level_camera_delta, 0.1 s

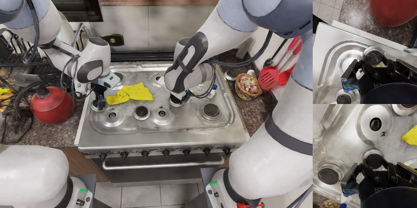R 125 701 550, 0 100 0, -75 0 67, 63. L -271 700 511, -21 97 -11, -39 2 92, 63. Camera 719, 2 80 59, 100 -3 0

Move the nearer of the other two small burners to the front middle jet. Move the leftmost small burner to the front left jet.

R499481501500500500460 L502490499500500499460
